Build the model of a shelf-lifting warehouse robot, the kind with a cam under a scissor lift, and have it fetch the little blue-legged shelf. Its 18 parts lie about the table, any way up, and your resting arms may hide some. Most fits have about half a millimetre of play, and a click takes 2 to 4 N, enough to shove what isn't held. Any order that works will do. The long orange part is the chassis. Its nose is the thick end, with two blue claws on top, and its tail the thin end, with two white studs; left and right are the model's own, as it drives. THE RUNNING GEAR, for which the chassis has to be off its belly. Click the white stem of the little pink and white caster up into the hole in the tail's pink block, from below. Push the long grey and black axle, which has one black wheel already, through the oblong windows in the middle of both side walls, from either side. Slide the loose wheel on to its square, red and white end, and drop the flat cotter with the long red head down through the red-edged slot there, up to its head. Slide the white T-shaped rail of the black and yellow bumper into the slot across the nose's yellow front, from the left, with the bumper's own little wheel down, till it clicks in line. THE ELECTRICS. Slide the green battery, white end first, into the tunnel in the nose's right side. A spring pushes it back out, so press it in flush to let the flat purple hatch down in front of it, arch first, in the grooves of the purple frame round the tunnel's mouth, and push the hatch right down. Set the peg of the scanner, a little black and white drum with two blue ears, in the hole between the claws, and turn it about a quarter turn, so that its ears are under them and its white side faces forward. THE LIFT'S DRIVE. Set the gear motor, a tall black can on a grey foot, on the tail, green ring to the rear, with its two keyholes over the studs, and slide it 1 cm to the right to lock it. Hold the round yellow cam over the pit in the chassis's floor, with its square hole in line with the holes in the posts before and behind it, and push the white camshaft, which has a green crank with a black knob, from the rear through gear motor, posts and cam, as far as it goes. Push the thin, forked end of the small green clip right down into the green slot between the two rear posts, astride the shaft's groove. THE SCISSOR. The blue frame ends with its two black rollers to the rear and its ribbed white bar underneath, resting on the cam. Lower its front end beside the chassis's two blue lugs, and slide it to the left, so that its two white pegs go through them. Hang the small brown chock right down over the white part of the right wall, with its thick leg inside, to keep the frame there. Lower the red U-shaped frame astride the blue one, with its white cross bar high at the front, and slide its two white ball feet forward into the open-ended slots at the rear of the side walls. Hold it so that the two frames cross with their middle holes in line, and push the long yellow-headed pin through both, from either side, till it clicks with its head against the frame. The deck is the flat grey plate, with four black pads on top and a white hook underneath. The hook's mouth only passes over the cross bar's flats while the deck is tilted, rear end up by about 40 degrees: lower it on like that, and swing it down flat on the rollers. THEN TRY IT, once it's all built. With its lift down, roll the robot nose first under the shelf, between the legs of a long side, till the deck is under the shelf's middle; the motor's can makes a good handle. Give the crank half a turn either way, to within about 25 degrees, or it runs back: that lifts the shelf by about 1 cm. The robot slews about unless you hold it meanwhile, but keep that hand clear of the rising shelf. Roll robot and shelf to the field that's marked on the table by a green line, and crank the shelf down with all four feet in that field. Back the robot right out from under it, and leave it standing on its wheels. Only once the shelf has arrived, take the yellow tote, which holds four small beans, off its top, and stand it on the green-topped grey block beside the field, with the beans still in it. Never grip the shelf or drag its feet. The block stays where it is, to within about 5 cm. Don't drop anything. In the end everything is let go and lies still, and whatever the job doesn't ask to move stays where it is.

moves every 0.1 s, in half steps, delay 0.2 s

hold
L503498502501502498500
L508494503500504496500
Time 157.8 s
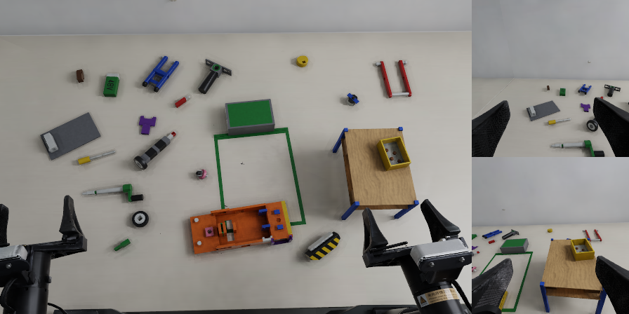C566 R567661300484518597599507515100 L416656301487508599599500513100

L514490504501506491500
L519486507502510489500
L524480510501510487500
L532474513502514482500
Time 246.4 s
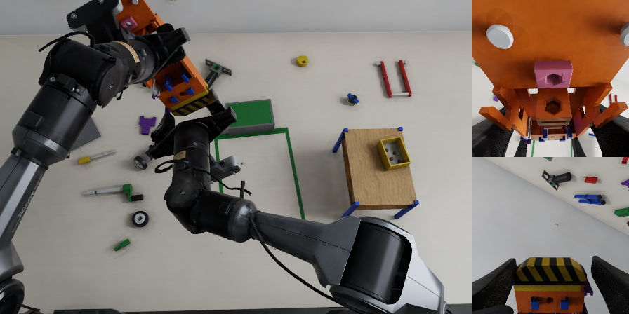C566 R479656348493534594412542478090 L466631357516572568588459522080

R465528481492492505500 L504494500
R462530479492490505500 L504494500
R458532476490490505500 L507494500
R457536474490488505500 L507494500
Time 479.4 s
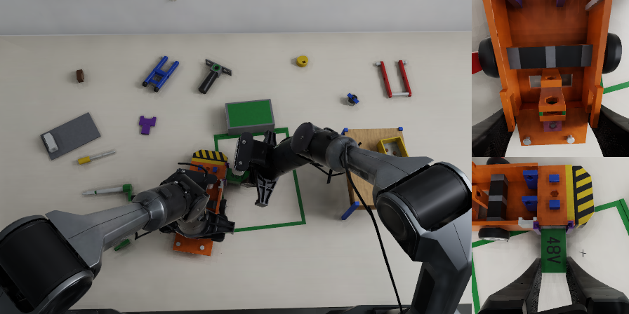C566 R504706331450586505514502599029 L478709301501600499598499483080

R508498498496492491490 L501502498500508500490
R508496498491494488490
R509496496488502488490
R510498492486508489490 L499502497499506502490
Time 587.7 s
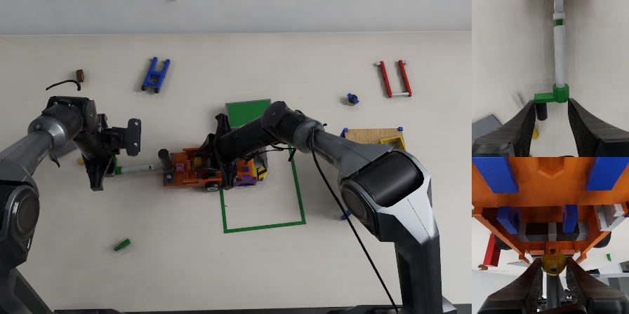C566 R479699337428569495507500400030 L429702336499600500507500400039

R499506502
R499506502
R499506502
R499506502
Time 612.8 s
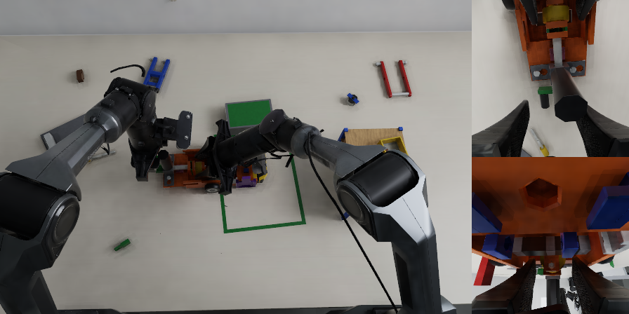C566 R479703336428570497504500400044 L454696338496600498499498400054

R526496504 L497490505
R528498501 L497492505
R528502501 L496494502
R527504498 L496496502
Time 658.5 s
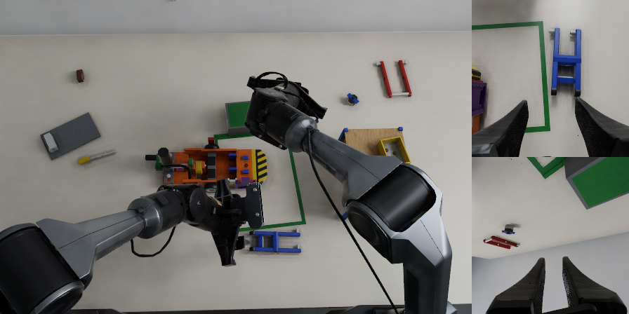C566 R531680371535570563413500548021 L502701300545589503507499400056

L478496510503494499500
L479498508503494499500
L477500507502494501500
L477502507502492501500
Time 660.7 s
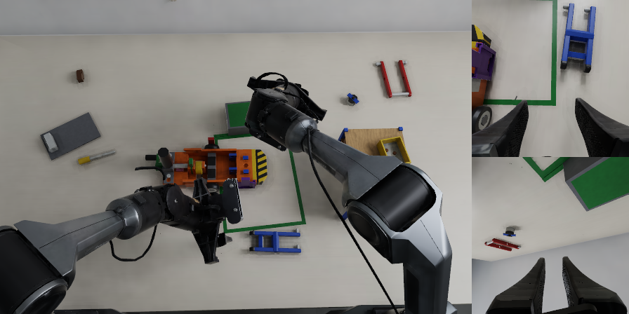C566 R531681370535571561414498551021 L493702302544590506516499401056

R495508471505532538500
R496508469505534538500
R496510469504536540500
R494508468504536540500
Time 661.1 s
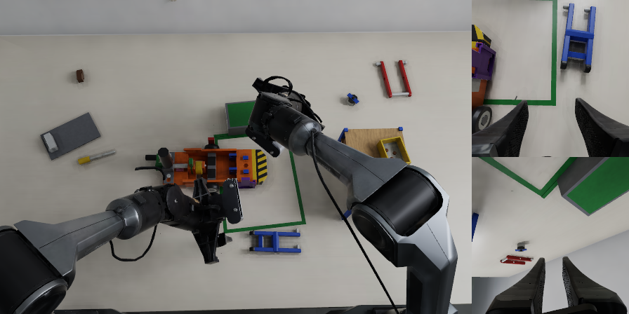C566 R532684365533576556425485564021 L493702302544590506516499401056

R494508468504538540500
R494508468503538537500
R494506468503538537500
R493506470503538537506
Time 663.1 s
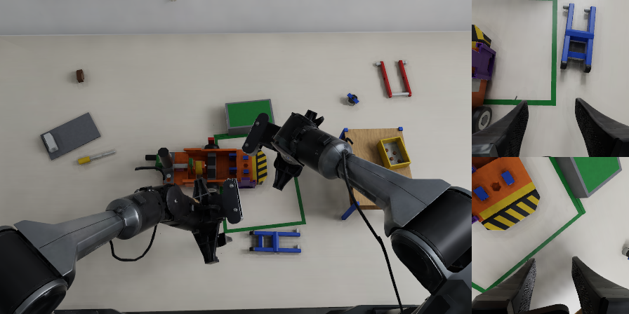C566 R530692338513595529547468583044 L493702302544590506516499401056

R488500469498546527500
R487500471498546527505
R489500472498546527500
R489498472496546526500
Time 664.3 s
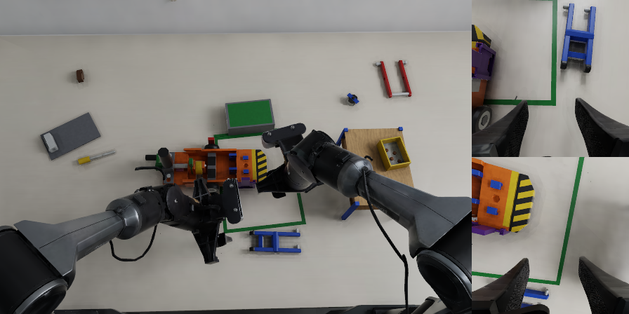C566 R528694323499599515597497526060 L493702302544590506516499401056

R491496476495548520500
R490496475493548519500
R490496475493548519500
R490498475491548518500
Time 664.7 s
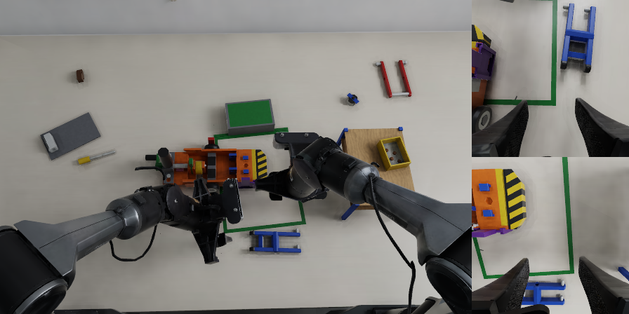C566 R528695318494599512600506500060 L493702302544590506516499401056

R491498476491548518500
R491496476491548518500
R491496476491548518500
R491496476491550518500
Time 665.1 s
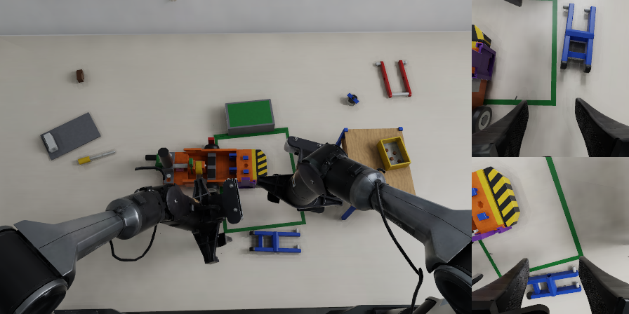C566 R527695314489599508596512474060 L493702302544590506516499401056

R493496477491550515500
R493496477491550515500
R494496480489548514500
R492496479488548516500
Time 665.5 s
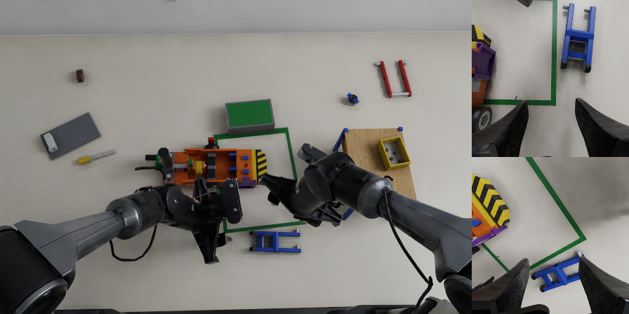C566 R526695309484599506585516449060 L493702302544590506516499401056

R492496479488548516500
R493496477489550514500
R495498478487550513500
R494498480487550513500
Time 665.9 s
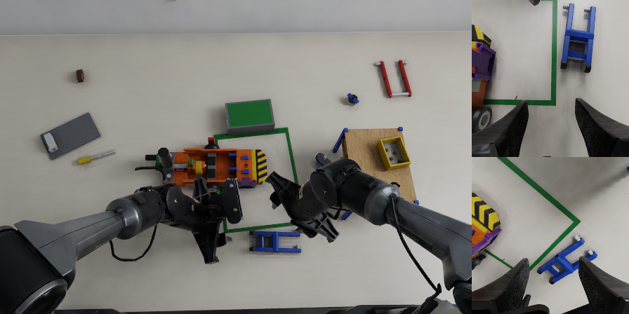C566 R526695305479598503568517429060 L493702302544590506516499401056

R494498480487548513500
R494498480487548513500
R494498480485548512500
R494498480485550512500
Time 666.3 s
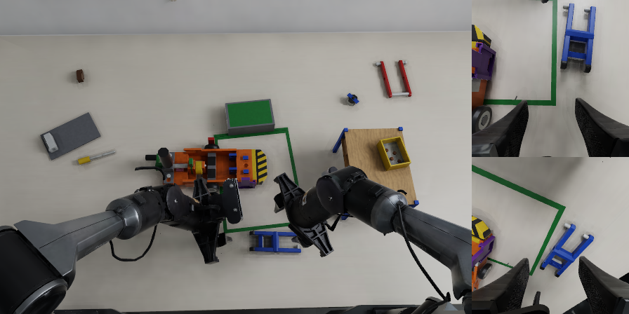C566 R525695301475597502546513412060 L493702302544590506516499401056

R494498482485550512500
R494500482484550511500
R493500481484548511500
R492510486488538509500
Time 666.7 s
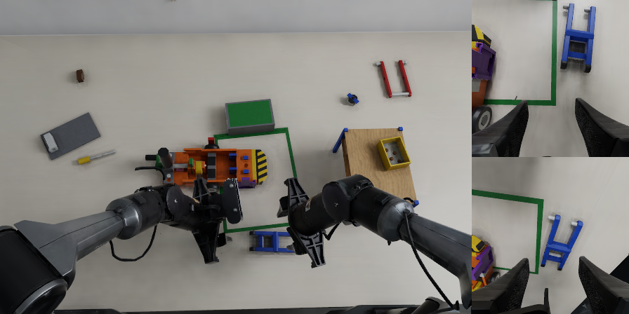C566 R525695298470596500522507403060 L493702302544590506516499401056

R491516492491526506500
R490520496495516504500
R490520496498510503500
R492520497499508502500
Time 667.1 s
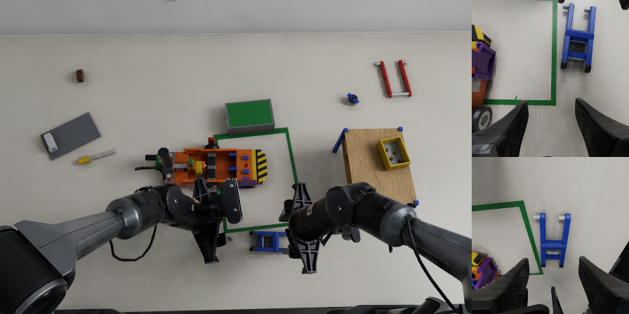C566 R524696296467594500503501400060 L493702302544590506516499401056

R493520496
R492520497
R492520497
R495514497
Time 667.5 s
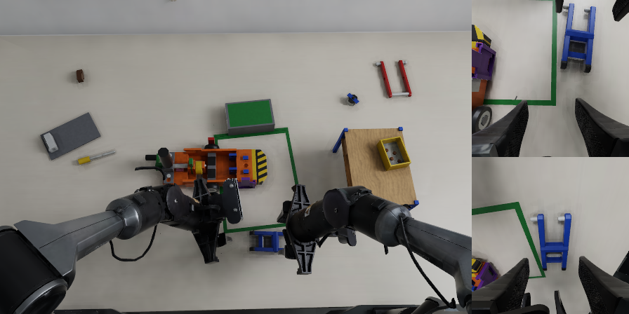C566 R523699296466594501498500400060 L493702302544590506516499401056

R498510496
R498506496
R498506496
R499506494
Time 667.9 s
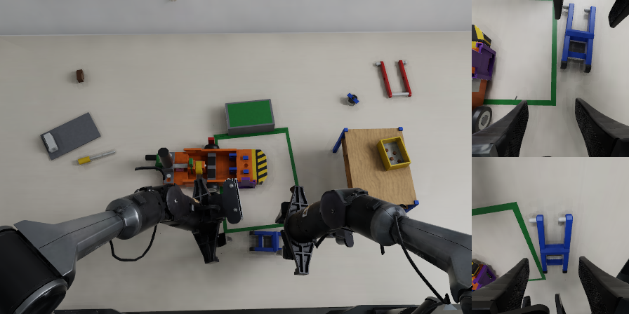C566 R522700296466594501498500400060 L493702302544590506516499401056

R500504496
R499504497
hold
hold
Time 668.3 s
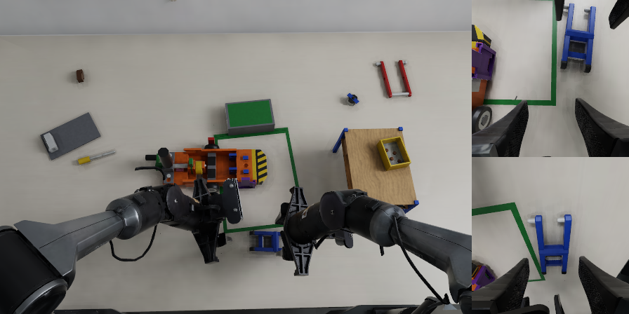C566 R522701296466594501498500400060 L493702302544590506516499401056

hold
hold
R498512499499498497500
R497522501498500496500
R497520501
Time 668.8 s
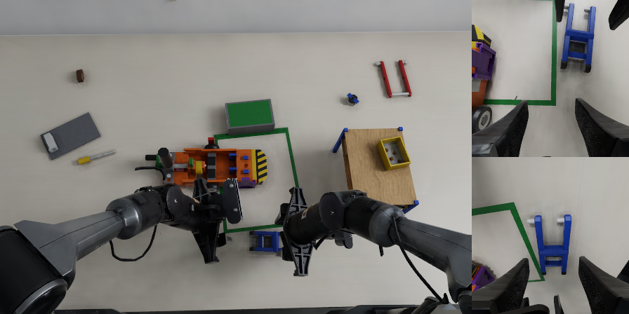C566 R522701295466594501498500400060 L493702302544590506516499401056

R494518501
R493516503
R493518500
R494518501
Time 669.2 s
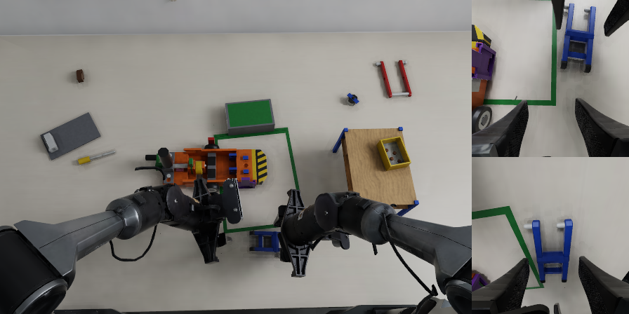C566 R521705295468595500498499400060 L493702302544590506516499401056

R494514501
R494514501
R494512501
R496508500
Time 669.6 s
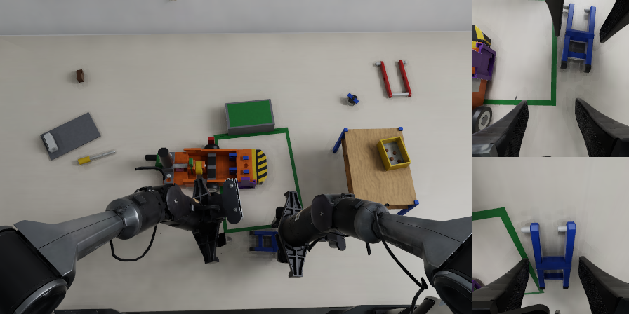C566 R520708295468595500498499400060 L493702302544590506516499401056

R498504499
R500502500500500500460
R500500500500500500460
R500500500500500500460
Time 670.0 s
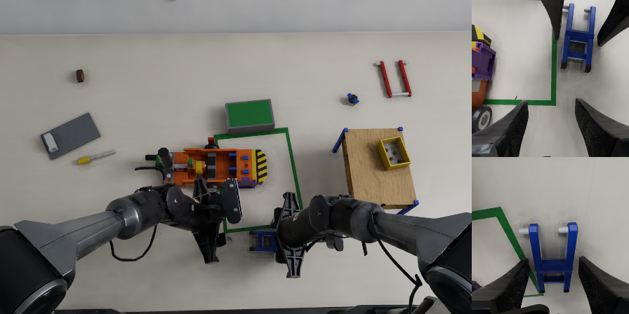C566 R520709295468595500498499400053 L493702302544590506516499401056

R500500500500500500460
R500500500500500500460
R500500500500500500460
hold
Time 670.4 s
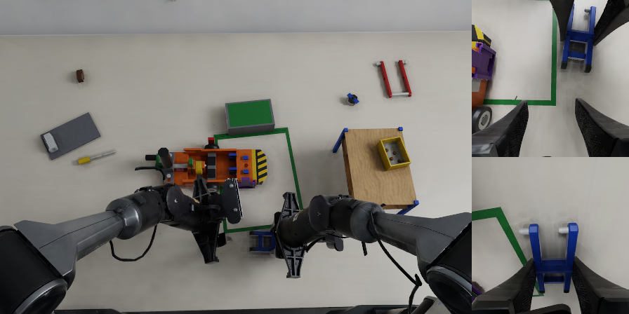C566 R520709295468595500498499400042 L493702302544590506516499401056

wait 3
L486486515501492498500
L472474530500484496500
L458460542501476494492
L448456546501472494492
L453462534500478496500
L448464531499478497491
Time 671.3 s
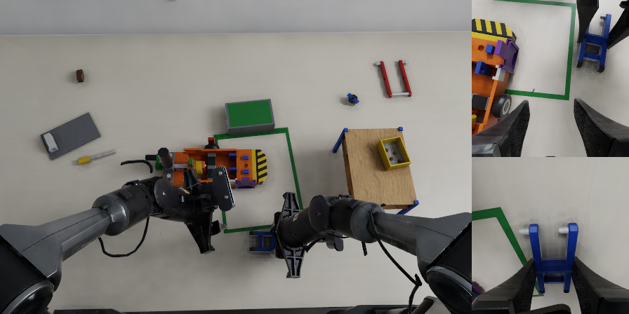C566 R520709295468595500498499400042 L489697308546588513526501403052

L443462531501476498491
L438462532501474498495
R500494500 L435462533502472497500
R500490500 L432462531499470497500
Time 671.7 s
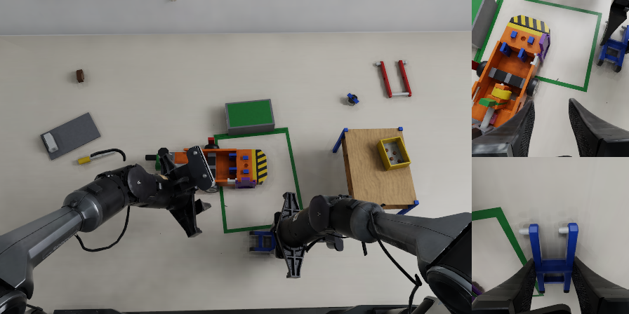C566 R520709295468595500498499400042 L481690315545586522540502408041

R499486502 L434466527499472497500
R490472513502500504490 L432474533498472499500
R480460521505500508490 L433480541496470500500
R476458523505500510490 L445486539496474500500
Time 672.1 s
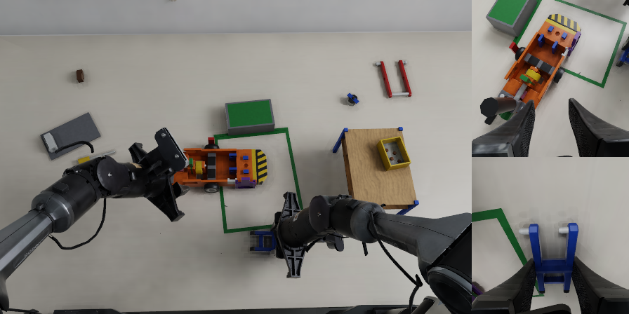C566 R520709295468595500497499400042 L470684321543585530555502417041

R467450534508500514490 L455492543496478500500
R458444545508500517490 L464502543494482501500
R453438553510500518490 L466510543494484501500
R448434557509500520490 L482524533494490501500
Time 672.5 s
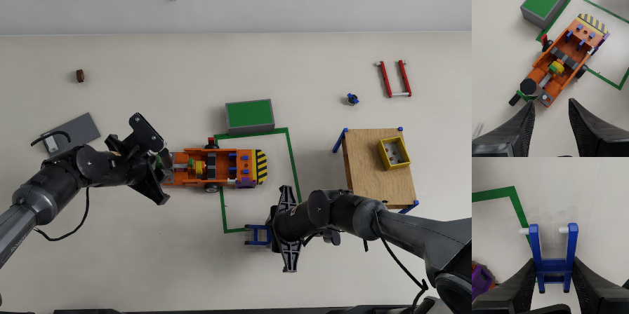C566 R516704299464593502498502400042 L461682328538585536567501426041

R448434557509500520490 L497530524496496502500
R448438557506500520490 L507534523
R447446559505500519490 L510526522
R446452561503498518490 L512520522
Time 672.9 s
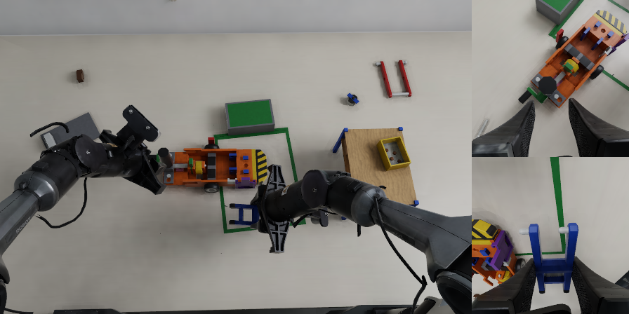C566 R508695307455589507498507400042 L458685332535587535571499430041

R448456562501498517490 L513516517
R446458565500496519490 L510512514
R446458568500496519490 L508506510
R448460564500496519490 L507502507
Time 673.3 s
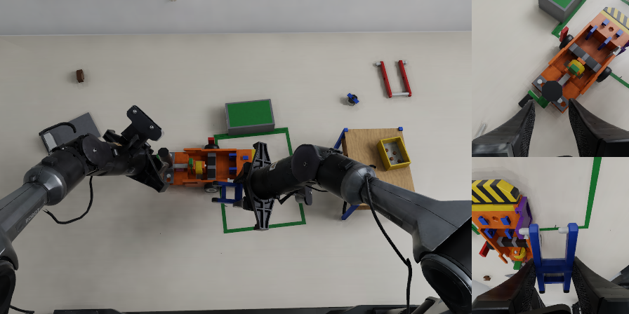C566 R499689317446584508498508400042 L458689334535587535572499430041

R452480562497496517490 L507502507
R458500556493496515490 L507502507
R464510551493496512490 L506502506
R475506536495496509490 L506502506
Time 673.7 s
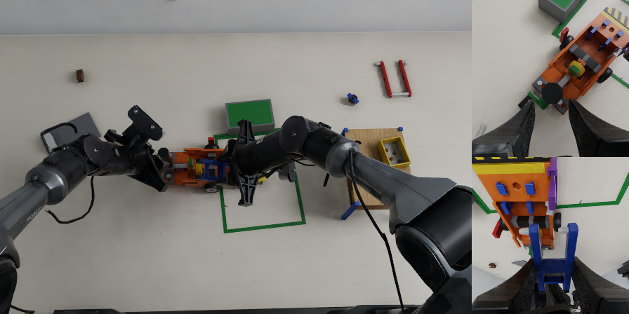C566 R491686327439579506499507400042 L459689334535587535572500430041

R483506527496498507490 L504500505
R488508519497498505490
R491510518497498505490
R492508516
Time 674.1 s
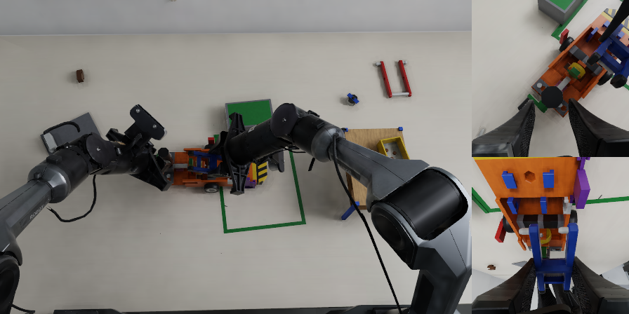C566 R487690332437577502500503400042 L459689335535587535571500430041

R492502516497500505490
R494494513
R496496510
R497498508
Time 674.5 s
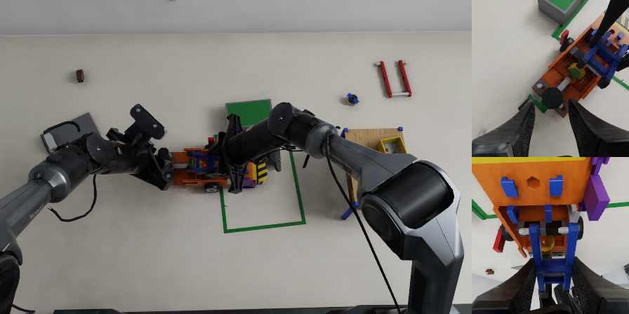C566 R486694334436577500501501400042 L460689335535587535571500430041

R499502509
R499500509
R501496510
R501494510
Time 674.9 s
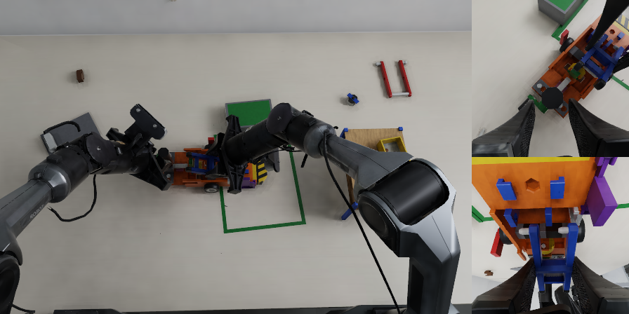C566 R485695334436576499501500400042 L460689335535587535571500430041

R503492511
R503492511
R502492508
R499492506
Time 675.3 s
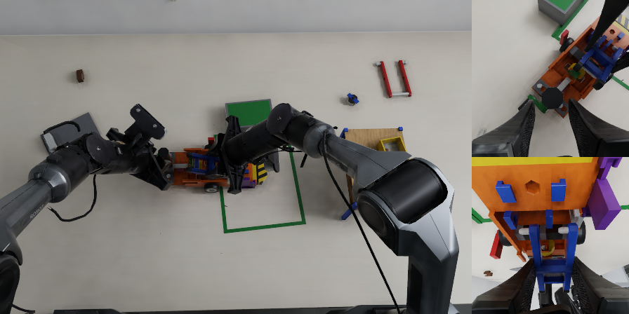C566 R485696334435576499501500400042 L460689335535587535571500430041

R498492503
R498494503
R499494502
R499496502
R499496502
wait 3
